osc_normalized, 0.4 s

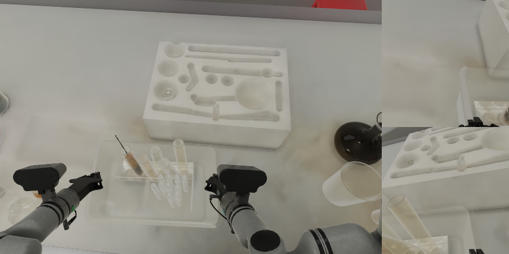R 352 -15 131, 59 25 -77, 8 -96 -25, 3. L 323 327 130, 62 -1 -78, 8 -99 8, 4. Camera 149 17 860, 44 7 -90, 11 -99 -2

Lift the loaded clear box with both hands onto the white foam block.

[-0.001, 0.002, 0.003, 0.000, 0.000, 0.000, 1.00, 0.000, -0.001, 0.002, 0.000, 0.000, 0.000, 1.00]
